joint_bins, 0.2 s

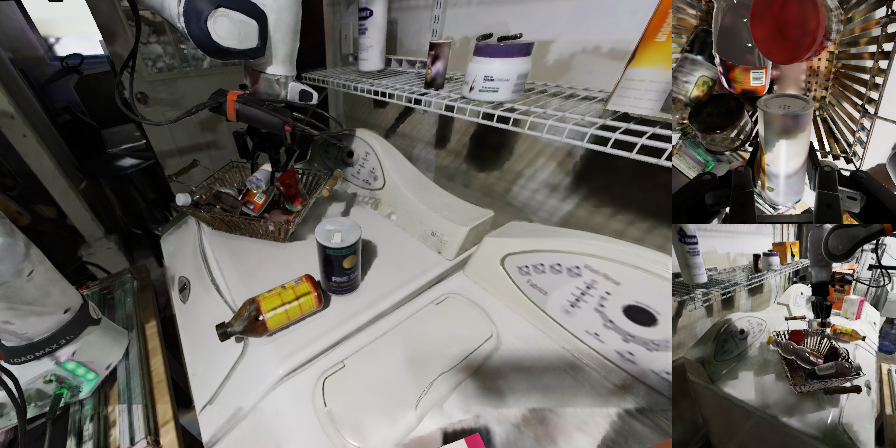R joints 23 -10 -25 -127 4 107 -42, 443 5 165, -21 14 -97, 61 -75 -24, 42. Camera 277 -535 440, 43 67 -61, 82 -57 -4

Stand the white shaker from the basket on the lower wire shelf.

128 128 128 128 127 128 129 7
